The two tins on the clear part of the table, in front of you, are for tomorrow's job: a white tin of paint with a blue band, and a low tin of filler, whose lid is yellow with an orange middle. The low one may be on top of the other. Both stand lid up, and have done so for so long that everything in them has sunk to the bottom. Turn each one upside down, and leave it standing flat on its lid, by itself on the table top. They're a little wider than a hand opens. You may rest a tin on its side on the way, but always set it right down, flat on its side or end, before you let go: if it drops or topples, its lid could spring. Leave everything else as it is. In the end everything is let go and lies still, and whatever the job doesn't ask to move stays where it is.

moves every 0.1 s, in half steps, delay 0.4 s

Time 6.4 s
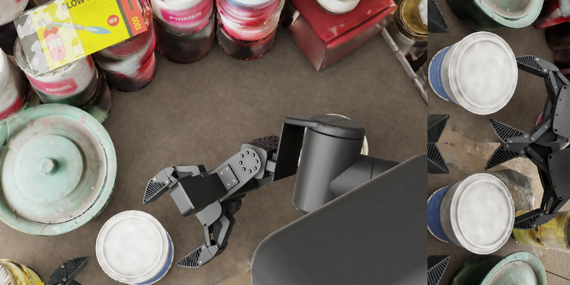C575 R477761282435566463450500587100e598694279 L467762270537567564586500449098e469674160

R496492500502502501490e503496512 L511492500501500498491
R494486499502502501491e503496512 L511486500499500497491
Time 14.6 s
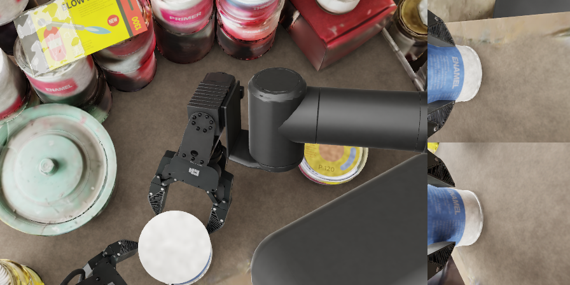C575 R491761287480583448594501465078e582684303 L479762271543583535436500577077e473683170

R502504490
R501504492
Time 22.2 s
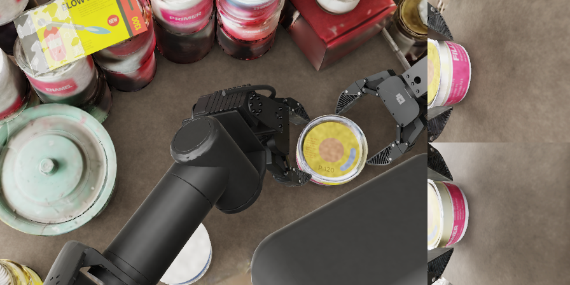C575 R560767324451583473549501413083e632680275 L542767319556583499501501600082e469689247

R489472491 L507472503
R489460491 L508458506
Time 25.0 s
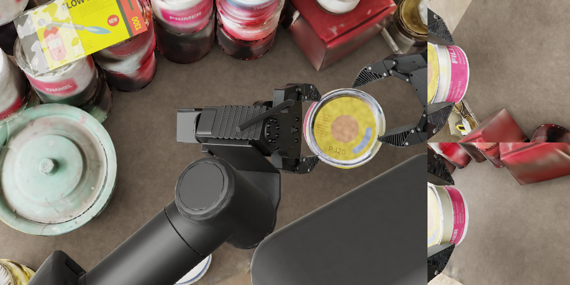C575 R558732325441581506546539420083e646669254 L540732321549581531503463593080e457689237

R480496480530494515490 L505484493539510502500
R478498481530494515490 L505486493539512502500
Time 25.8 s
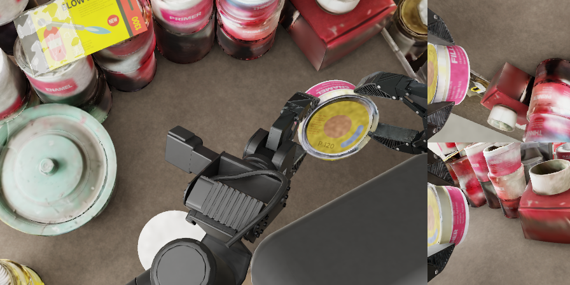C575 R554726325428556540537581454082e643665232 L536727322549557565514421559079e444686221

R468500484529488513490 L500490496536516503500e488492482
R467500486528488510490 L500490496535518500500
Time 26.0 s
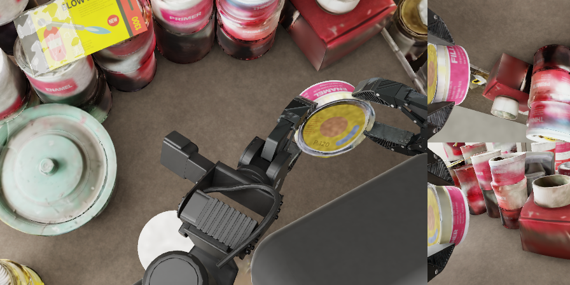C575 R553726325425548545535587465082e641665229 L535726321551549570517414547079e441684219

R465500485528486510490 L498490495534518502500
R464498487528484510490 L497488497533520504500
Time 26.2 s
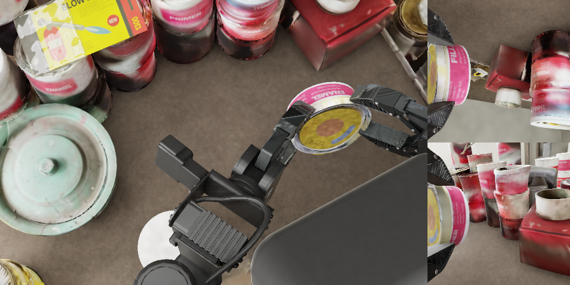C575 R551726325422539549532592477081e639666227 L534726321554541574521409535079e439683216

R466500487529484508490 L500488496533522504500
R465500489527482508504 L499488497531526503500
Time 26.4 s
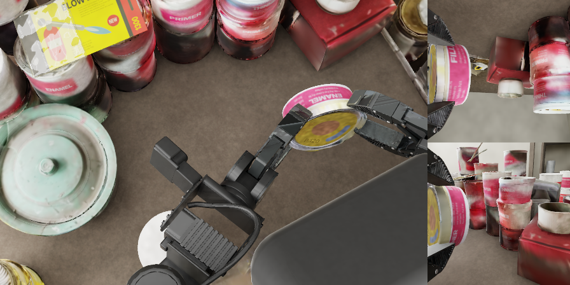C575 R550726325420531550530595489081e638668226 L532726321558532575523405523079e437682215

R464502488524478504500 L500490496529528504500
R463500490525474502490 L501488498528530506500
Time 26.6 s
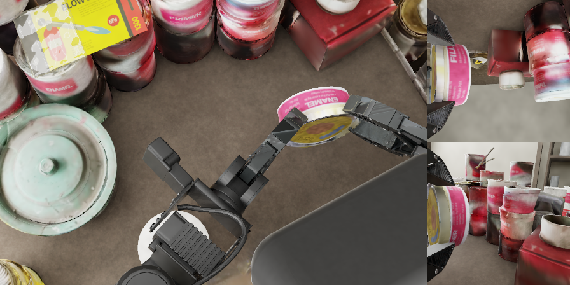C575 R548726325416523550528596501081e636669227 L531726321562525575526404510079e436681215

R465500491523474501490 L503488497525532507500
R466500492520472498504 L503488499523532508500
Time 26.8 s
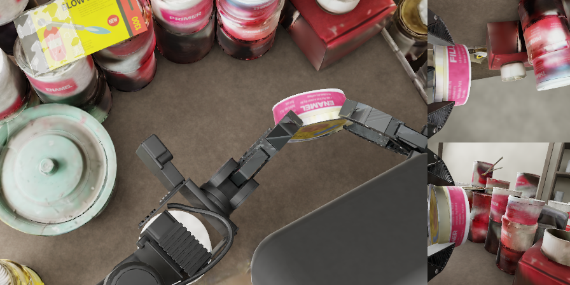C575 R546727324414517548526596513081e636671229 L529727321567518572528404497079e434679217

R466498494521472496500 L504486500523532508500e497492536
R466498494522472494490 L504486500522534510500e499492537
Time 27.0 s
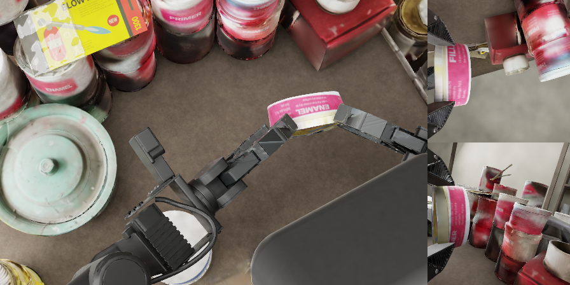C575 R543727324410512542524594525081e636673233 L527727321574514566531406485079e433677220

R466498492521472492490 L506484501519532511500
R468496493520472489504 L505480504520530513500
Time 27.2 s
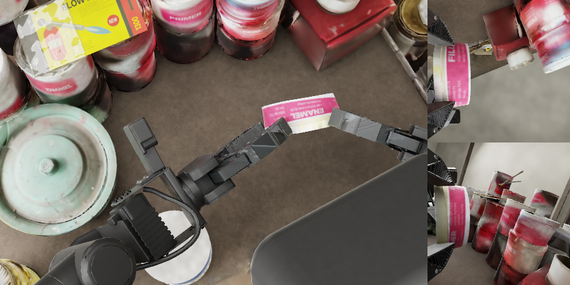C575 R541727324407510535523591534081e637674238 L526728321580512559533409475078e431676223

R468498493520472489500 L507482503520532513500
R471498492521474487490e499506541 L508484501520532513500
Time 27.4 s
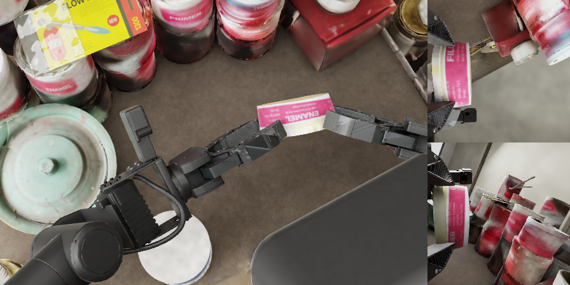C575 R538728324404511525522586546081e638675244 L524729320587513548534414463078e431674228

R472498494523476488490e498506539 L509484500520530515500
R475494498523478488490 L509484495521528516500
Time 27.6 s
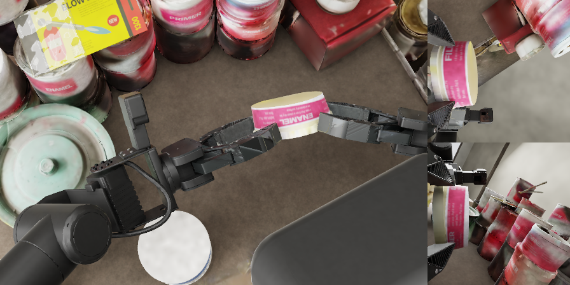C575 R537728324403514519522583552081e639676248 L523729321589516542535417456078e430673231

R477490499525478487490 L508486492521528516500
R477490499526478485504 L508488491521528518500
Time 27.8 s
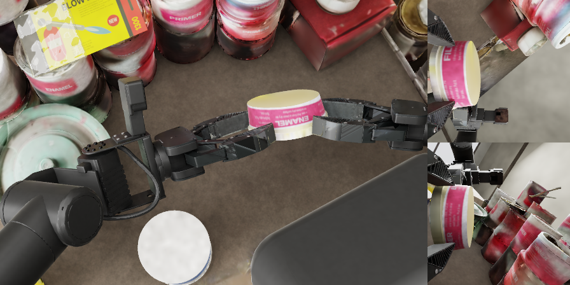C575 R535729324402518511521577560081e640676253 L521729322592520534536423447078e430671235

R477492497525480483500 L509486493521526518500
R480498496525482483500 L511490494522524520500
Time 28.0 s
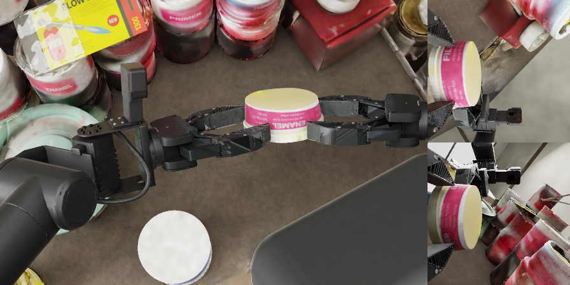C575 R533730323403523505521571567081e640676256 L520729322593525528537430439078e429668238

R482502496525482483500 L513500490522524520500
R482516496526484481500 L513514490521522522500e506500511
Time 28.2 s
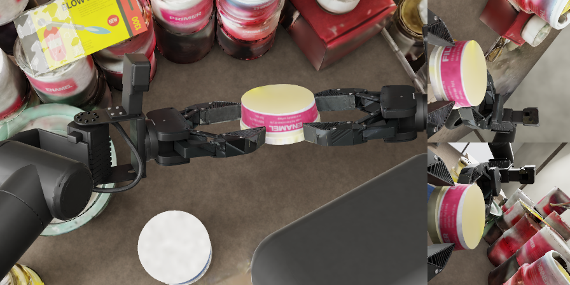C575 R532730324404529501520563575081e641674260 L518730322592531522537438431078e428666241

R481524498526486481500 L513524490521520522500e509506510
R484538497524486480500 L515534491519518521500
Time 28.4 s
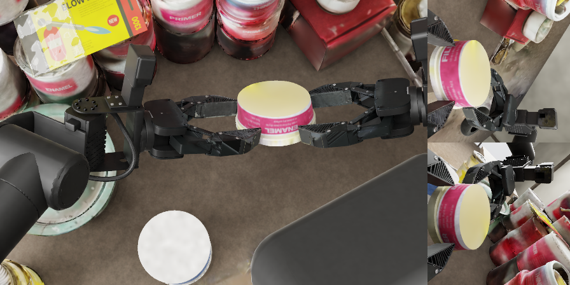C575 R531731324407537498520554582081e642673263 L516731322591538518538446424077e428664243

R486544498525488478500 L515544491518518523500
R485550500525490478500e484516511 L517552492520516524500
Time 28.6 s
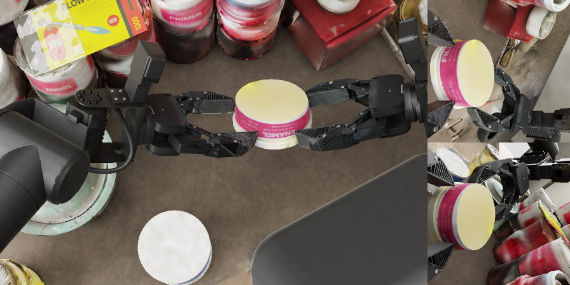C575 R531734324411545497520545587081e643673266 L515734322587547515537457418077e428663244

R485550500525490478500e481518509 L517558492520514524500
R484550497525492478500 L516558489519510526500
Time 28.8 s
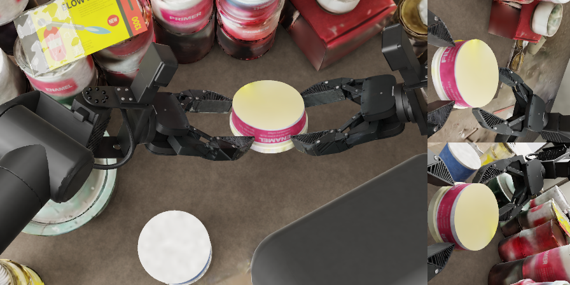C575 R530739324415553498520535592081e642673269 L514739322583554514537466414077e428663245

R486548498526494476500 L517556490518508528500
R485542495521496483500 L519550486515508522500e517524496
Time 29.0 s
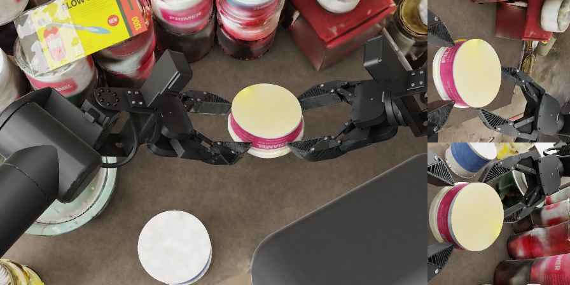C575 R531746324421562500520524595080e641674270 L513745323577562515536477410076e429663246

R484532497516496489500 L518542488511506516500e518526495
R486516496509498495500 L523522488505504504500
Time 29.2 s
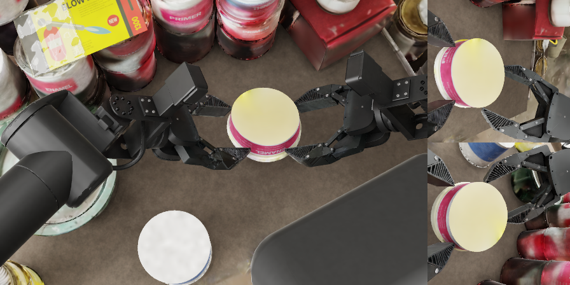C575 R531755325430571506519511597080e639676271 L512753323568571519536490407076e431664247

R488512497 L522514490
R491512500 L517518492
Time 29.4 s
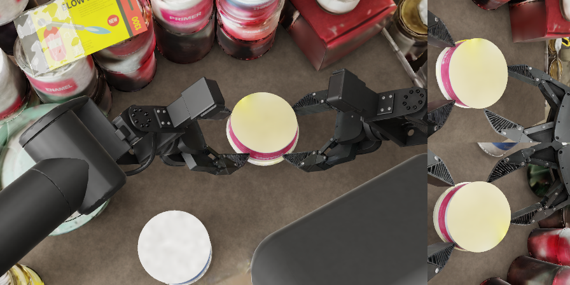C575 R531759325434574510519504598080e637677272 L512758323563575521535497406075e432666247

R489506500 L517512490
R491504500 L515510491
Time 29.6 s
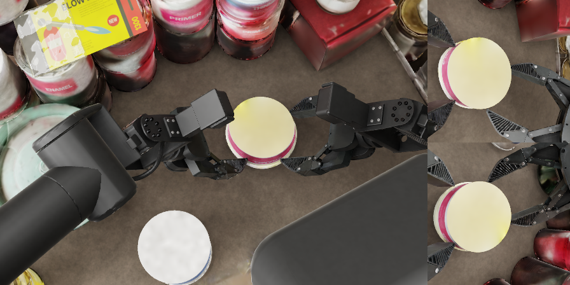C575 R531762324437576512519500598080e636678272 L511762323560577523535501406075e433667247

R490506502 L512512492
R491504500 L513512490
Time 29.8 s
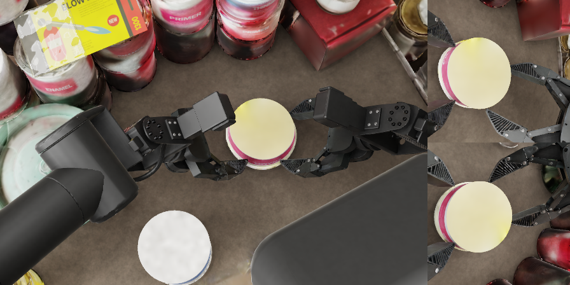C575 R531764324437576512519500598080e636678271 L512764322560576523535500406075e434668247

R490502502 L512510492
R492502503 L511508494
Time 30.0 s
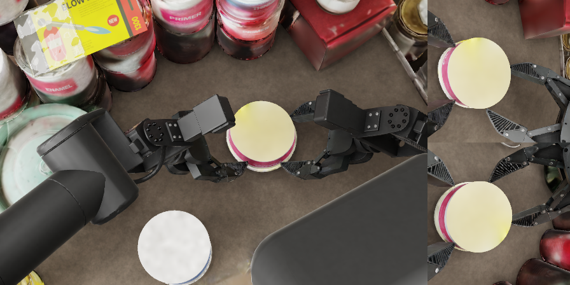C575 R531765324437576512519500598080e635679271 L512764322561576523535501406075e434669247

R492502503 L509510493
R492504503 L509510493
